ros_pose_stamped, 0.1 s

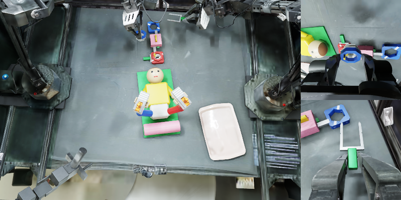R 329 -108 77, 16 77 -62, 97 -22 -2, 13. L 223 82 111, -29 -40 -87, 95 -4 -30, 43. Camera -292 25 909, 28 0 -96, 5 -100 1
right_pose: {position: {x: 0.3288, y: -0.1083, z: 0.0771}, orientation: {x: -0.707, y: -0.556, z: -0.336, w: 0.280}}
right_gripper: {position: 0.0132}
left_pose: {position: {x: 0.2230, y: 0.0821, z: 0.1112}, orientation: {x: 0.676, y: 0.690, z: -0.254, w: 0.038}}
left_gripper: {position: 0.0432}

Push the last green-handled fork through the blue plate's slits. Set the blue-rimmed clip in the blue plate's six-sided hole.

right_pose: {position: {x: 0.3300, y: -0.0970, z: 0.0709}, orientation: {x: -0.657, y: -0.592, z: -0.342, w: 0.317}}
right_gripper: {position: 0.0000}
left_pose: {position: {x: 0.2600, y: 0.0609, z: 0.1124}, orientation: {x: 0.712, y: 0.651, z: -0.248, w: 0.089}}
left_gripper: {position: 0.0000}
